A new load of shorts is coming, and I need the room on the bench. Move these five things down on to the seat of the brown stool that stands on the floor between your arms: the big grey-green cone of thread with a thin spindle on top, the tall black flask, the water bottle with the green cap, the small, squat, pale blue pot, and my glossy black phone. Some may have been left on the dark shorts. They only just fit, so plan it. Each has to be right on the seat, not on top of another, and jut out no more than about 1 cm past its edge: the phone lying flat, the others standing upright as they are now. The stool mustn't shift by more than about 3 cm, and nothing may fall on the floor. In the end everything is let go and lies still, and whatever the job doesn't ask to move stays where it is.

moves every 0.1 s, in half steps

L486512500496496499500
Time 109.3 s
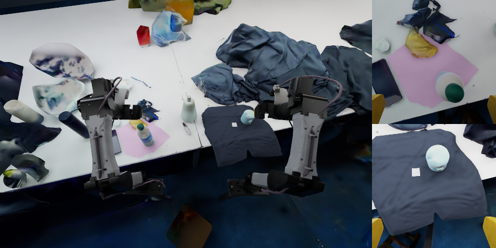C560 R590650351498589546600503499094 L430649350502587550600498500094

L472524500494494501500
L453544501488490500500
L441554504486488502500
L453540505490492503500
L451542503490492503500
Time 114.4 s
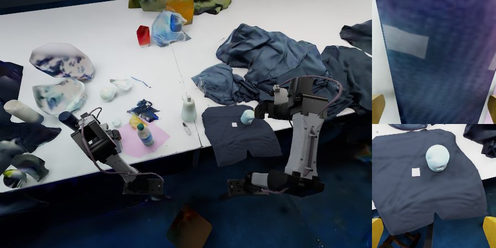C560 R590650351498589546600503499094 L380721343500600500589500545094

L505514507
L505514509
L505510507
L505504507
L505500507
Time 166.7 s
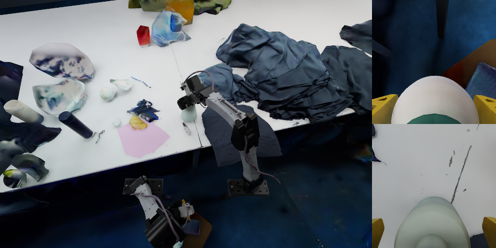C560 R497685397466581548583502556092 L497769255557579524535503407068

R506524489495498495500 L510500489
R506522489494498497500 L505500495
R503514492
R501506496
R500498498
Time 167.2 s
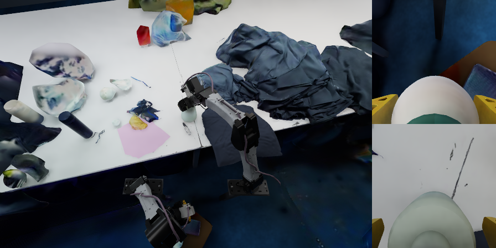C560 R498689396467583546583502556092 L498769254558578523535501406068

hold
hold
R500496500
R500494500
R500496500
R498494500502500500460 L500502500500500502524
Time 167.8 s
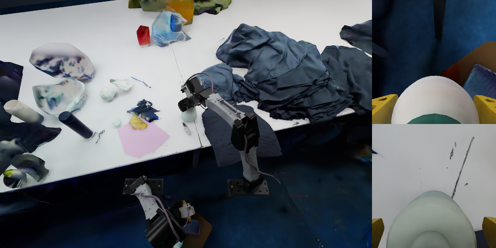C560 R498689396467583546582501557082 L498769254558578523535501406069

R500494500502500500460 L500504500500500502524
R500494500500500500460 L500504500500500502520
R500492500500500500460 L498506500
R500490500500500500460 L498506500
R500488500502500500460 L496506499
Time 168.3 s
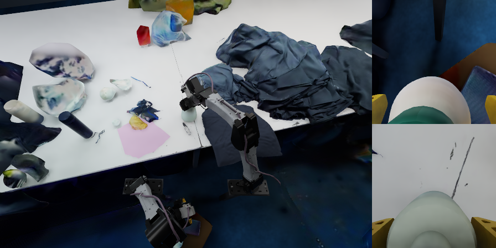C560 R498689396467583546582501557070 L498769254559578523536501407090

R501454496 L501486496
R503422492 L507468493
R503382492 L510428489
R495346505511500508490 L517392482492502497500
R490380515517500510490 L514398486493500495500
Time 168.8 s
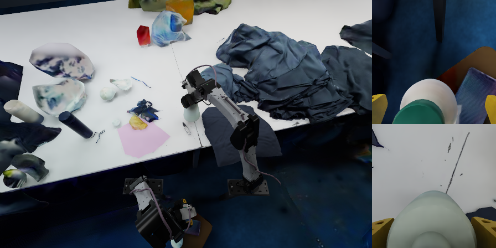C560 R501676392470586542582501557070 L500759252558578524535503406090

R487436518515500510490 L505428497494500497500
R491488509507500505490 L497456506
R495496505 L493466509
R495498503 L495470507
R498492502 L495472505
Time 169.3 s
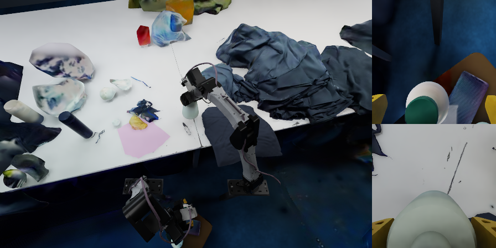C560 R500675394469585543582501557070 L500750252558578523535501406090

R495484503505500505490 L495476507
R498480502505500505490 L493476507
R498478502507500505490 L493476507
R498478502507500505490 L495480507
R498472500507500505490 L495486507
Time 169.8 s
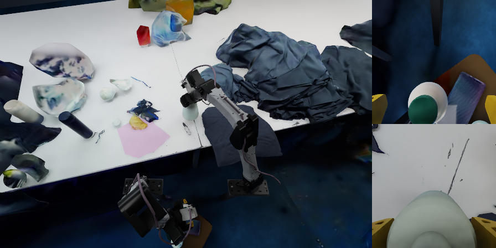C560 R500679394469585542582501557070 L500747251559578523535501406090

R498462502509500505490 L493492509
R498458502509500507490 L493494509
R498460502509500507490 L493494509
R498460502509500505490 L493494509
R498462500507500505490 L495496505
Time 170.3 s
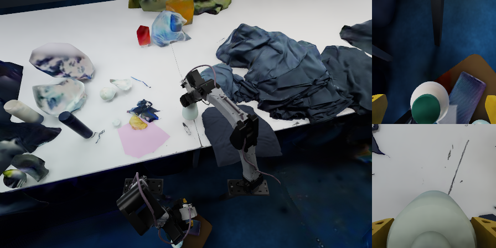C560 R499678394469585543582501557070 L500746252558578523535501406090

R500464500507500505490 L497498504
R498466500507500505490
R498474500506500503490
R498486502
R497498504
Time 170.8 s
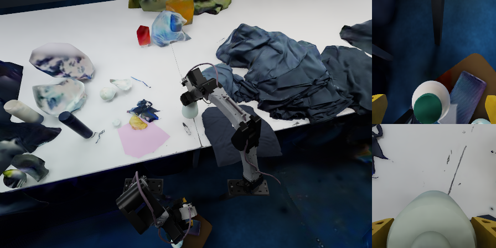C560 R500674394467583545582501557070 L499746253558578523535501406090

R497500504
R497500504
R497500504
hold
hold
R500506502
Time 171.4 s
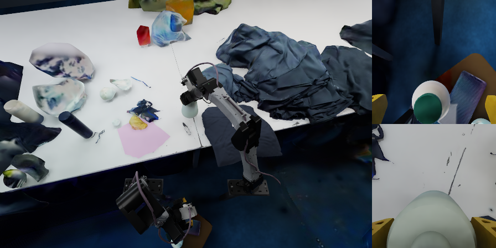C560 R499673394467582546582501557070 L499746253558578522535501406090

R500506502
R500506502
R498506500
R498510500
R500510500
R500510500
R500510500
R500510500
R500510500 L502490516500494502500
R500508500 L501478533500488502500
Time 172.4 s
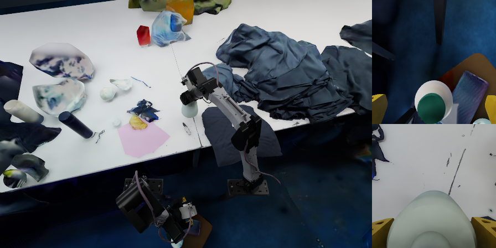C560 R499673394467582546582501557070 L499745255556579524537502407090

R500508500 L505462549498480502500
R500508500 L506456557496476501500
R500508500 L507464548494480499500
R502508488498498500490 L503466547494480499500
R504506474498496500490 L496464554497480504500
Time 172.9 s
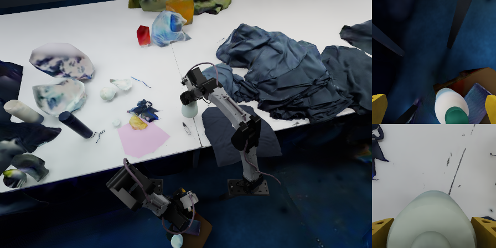C560 R499674394467582546582501557070 L500736267551580532552502415090

R505504462498494500490 L497458562497476504500
R510490443500490500490 L497456562496476501500
R508462430505486505490 L493456562496476501500
R503446420509484507490 L494456560496476499500
R499446409507480509490 L490456557494476499500
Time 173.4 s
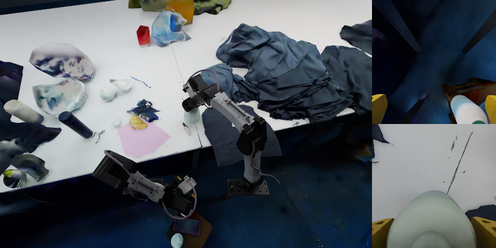C560 R502679387468585543580500560070 L497728281542581540567503426090

R498460401505480507490 L490456559494476499500
R500474399503478507490 L490454557494478499500
R502480397501478504490 L490454555496478497500
R504482400501478504490 L492450553496478497500
R504480402501478506490 L496446554497478495500
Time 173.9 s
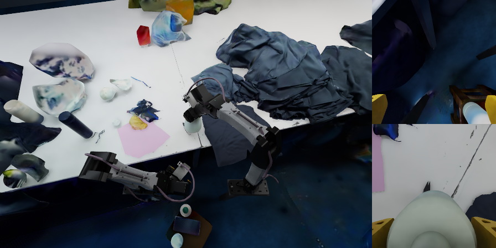C560 R503676368463584539572500569070 L488720297529583547582504443090

R502482401503478507490 L496444556495478493500
R504488400503478507490 L490444557497480493500
R504492400501480504490 L488446555497480493500
R506496400499480504490 L484446554497482493500
R506500402499480504490 L480446556497482493500
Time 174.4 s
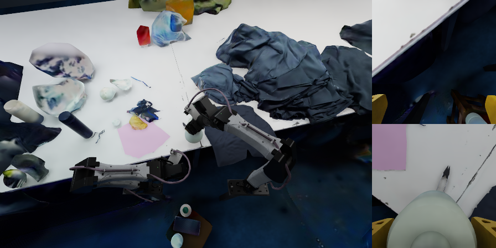C560 R504676350458584535564500577070 L480712309519584551592503461090

R509506404499480504490 L476448553499482496500
R507508404501480506490 L473448551499484496500
R509510404499480506490 L467450550501484496500
R509512406499480504490 L465450550501484494500
R511516409499482504490 L461450547501486494500
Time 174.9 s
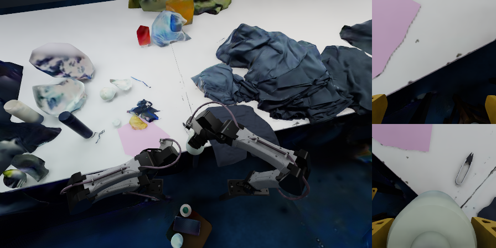C560 R506678335453583530555500584070 L470706319510585552597502478090

R511520409499482504490 L455450544501486496500
R515524411497484504490 L456450542503488496500
R516524413498486502490 L454452540503488496500
R516528415498486502490 L450452539503490496500
R516528417500488502490 L448452537503490496500
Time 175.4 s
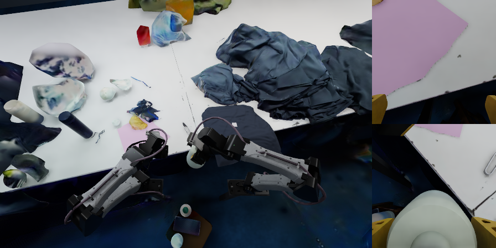C560 R507682315448583522541501591070 L454699327499585553600502499090

R519532420500490502490 L449452535503492496500
R521532422500490502490 L447452535505492497500
R521534424500490502490 L447452535505492497500
R521536426500492500490 L445452535505494497500
R523538426498492500490 L443454534505494497500
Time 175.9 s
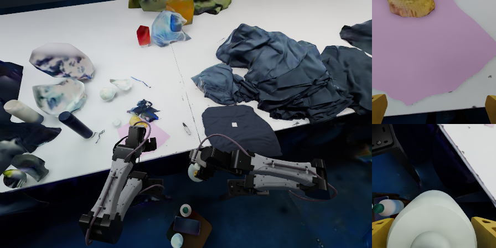C560 R509688298446582515529501596070 L438693332491584554599501516090

R524538431498492500490 L443456534504494499500
R526538433500494500490 L442456536504494499500
R524540433500494502490 L440454538507494497500
R523540435500494502490 L436454539507494497500
R525544439500496500490 L434454541508494499500
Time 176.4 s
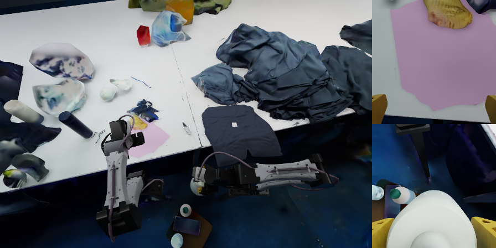C560 R513694281444582508517502599070 L422689335483585550595501531090

R525544439500496500490 L433452543510492499500
R525544441502496500490 L431452543510492499500
R524546443502496500490 L427452542510490499500
R524546445502496500490 L425450542510490501500
R523548449502498500490 L423452542510488501500
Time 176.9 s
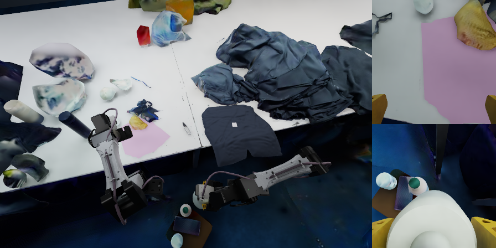C560 R516701265443582501504502600070 L406684339477585547590501543090

R523554449502498498490 L421454541510488501500
R523558451502498498490 L417454541510486501500
R523558453504496499490 L418454539510486501500
R521558454504496499490 L418456539510486501500
R519560454506496499490 L415456541510486501500
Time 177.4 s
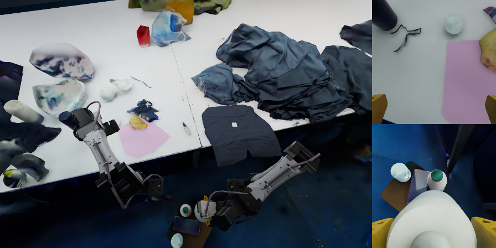C560 R518709250443582494494503600070 L390679342470585544583501555090

R516560456506496499490 L414458540510486501500
R514562460506494499490 L412458540510484501500
R512562461506494499490 L412458538510482503500
R509564463508492499490 L412460536508482503500
R509566465508492499490 L408462534508480501500
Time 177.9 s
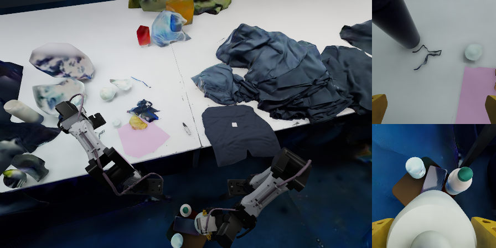C560 R518720236444582488484504599070 L373673347464583543577500564090

R505566464508490499490 L407464531506478501500
R505564466508490499490 L407468529506478501500
R501564464508490499490 L415472526506478501500
R494560455506486501490 L420474525504480501500
R489550452504486503490 L430478522504482501500
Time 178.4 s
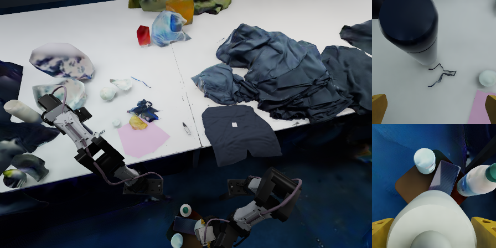C560 R518734227446583485476502597070 L358668350459583538568500574090

R484546445503484505490 L438480522504484503500
R484550441502482502490 L447484519504486503500
R485552445502482502490 L451486519504488501500
R485554447504480501490 L459488516504490501500
R483556447504480501490 L466492515504492501500
